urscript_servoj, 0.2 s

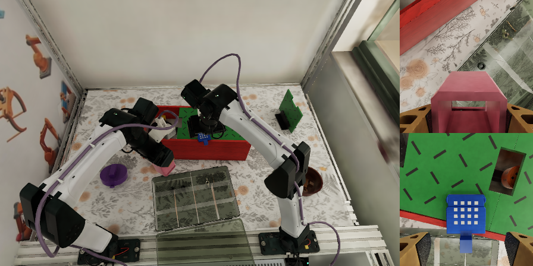R joints 42 117 124 -82 8 31, 343 -30 204, 29 6 -96, 18 -98 -1, 64. L joints -28 89 84 -74 15 9, 253 120 185, 4 -34 -94, -61 -75 25, 54. Camera -102 16 879, 54 -3 -84, -5 -100 1
servoj([0.7345, 2.0467, 2.1692, -1.4265, 0.1481, 0.5407]) # right
rq_move(78) # right
servoj([-0.4869, 1.5506, 1.4740, -1.2924, 0.2605, 0.1544]) # left
rq_move(107) # left

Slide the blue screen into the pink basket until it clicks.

servoj([0.7661, 2.0036, 2.3078, -1.4940, 0.2089, 0.6361]) # right
rq_move(74) # right
rq_move(220) # left
